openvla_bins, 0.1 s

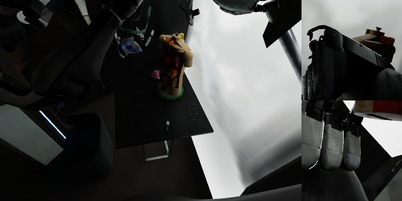R 226 -278 367, 62 -74 27, -77 -52 36, 62, tips 48 123 77, 53 37 82, 28 80 14, 41 79 -2, 54 79 -14. L -32 -350 782, 70 -43 57, 70 27 -66, 76, tips 35 -126 76, 36 -24 81, 23 -73 15, 37 -72 0, 52 -72 -12. Camera 630, -2 -65 -76

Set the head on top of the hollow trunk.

123 122 137 122 123 128 119 128 128 128 128 128 128 128 128 128 128 128 128 128 128 128 128 128 128 128 128 128 210 128 128 128 128 128 128 128 128 128 128 128 128 128 128 128
